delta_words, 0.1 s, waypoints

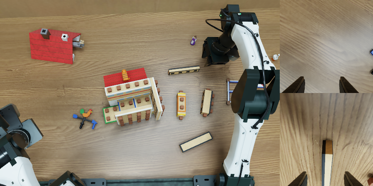R 261 824 431, -24 97 -2, 16 2 -99, 37. L -345 724 132, -23 90 37, 84 -1 55, 33. Camera 906, 0 94 34, 100 0 0

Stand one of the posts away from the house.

R down 15 near 2 tipnear 2 cw 2 tipleft 1 open 1 L left 3 down 9 tipnear 1 cw 1 open 1
